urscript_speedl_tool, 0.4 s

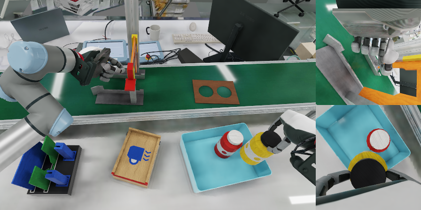R 399 534 244, -24 96 11, 40 -1 92, 60, tips -28 81 213, -27 160 215, -33 93 138, -54 91 136, -77 93 132. L -110 547 534, 93 38 -2, -18 49 85, 0, tips 4 121 187, 7 137 191, 21 107 130, 41 110 127, 63 116 119. Camera 825, 4 83 56, 100 -5 0

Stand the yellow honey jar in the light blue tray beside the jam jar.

speedl(in_tool([-0.013, 0.000, 0.049, 0.00, 0.00, 0.00]), a=5) # right
rq_move(228) # right
set_thumb([0.000, 0.000, 0.000]) # right
set_index([0.000, 0.000, 0.000]) # right
set_middle([0.000, 0.000, 0.000]) # right
set_ring([0.000, 0.000, 0.000]) # right
set_little([0.000, 0.000, 0.000]) # right
speedl(in_tool([0.000, 0.000, 0.000, 0.00, 0.00, 0.00]), a=5) # left
rq_move(255) # left
set_thumb([0.000, 0.000, 0.000]) # left
set_index([0.000, 0.000, 0.000]) # left
set_middle([0.000, 0.000, 0.000]) # left
set_ring([0.000, 0.000, 0.000]) # left
set_little([0.000, 0.000, 0.000]) # left
